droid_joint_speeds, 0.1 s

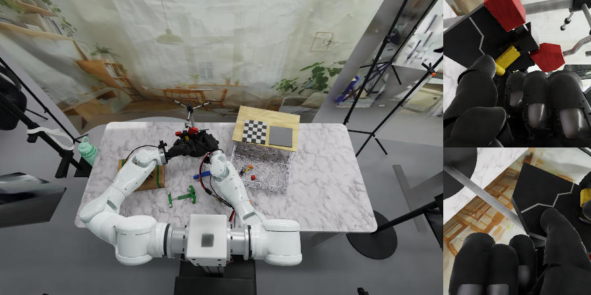R joints -73 -98 64 -71 -36 4 -7, 571 110 219, 31 95 9, -95 29 14, 6, tips 11 -133 188, 20 -140 179, 11 -119 113, 15 -111 103, 21 -115 96. L joints 58 -38 -41 -84 129 10 46, 541 149 229, 88 -22 -43, -7 -94 33, 16, tips -23 143 198, -16 156 197, -11 118 119, -7 115 105, 2 117 92. Camera -141 -50 1289, 52 2 -85, 2 -100 -1

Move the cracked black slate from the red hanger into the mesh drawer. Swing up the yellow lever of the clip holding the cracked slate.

[0.00, 0.00, 0.00, 0.00, 0.00, 0.00, 0.00, 1.00, 0.000, 0.000, 0.000, 0.000, 0.000, 0.000, 0.000, 0.000, 0.000, 0.000, 0.000, 0.000, 0.000, 0.000, 0.000, -0.33, -0.01, 0.04, 0.15, -0.26, -0.76, 0.45, 1.00, 0.000, 0.000, 0.000, 0.000, 0.000, 0.000, 0.000, 0.000, 0.000, 0.000, 0.000, 0.000, 0.000, 0.000, 0.000]
